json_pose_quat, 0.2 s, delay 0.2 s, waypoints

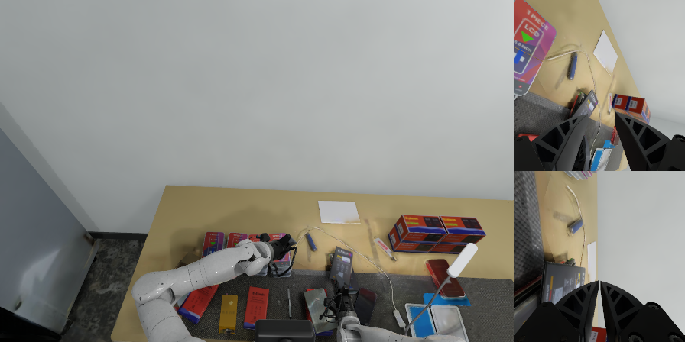R 396 -301 116, 98 0 -19, 19 0 98, 3. L 462 -83 270, 49 -66 -57, 34 -46 82, 39. Camera -74 69 1292, 68 0 -74, 3 -100 2
{"right": {"position": [0.396, -0.301, 0.116], "rotation": [0.448, 0.546, 0.545, 0.451], "gripper": 0.003}, "left": {"position": [0.462, -0.083, 0.270], "rotation": [0.441, 0.840, 0.278, 0.146], "gripper": 0.039}}

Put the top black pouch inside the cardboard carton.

{"right": {"position": [0.395, -0.298, 0.101], "rotation": [0.409, 0.576, 0.576, 0.412], "gripper": 0.018}, "left": {"rotation": [0.439, 0.842, 0.278, 0.145], "gripper": 0.040}}
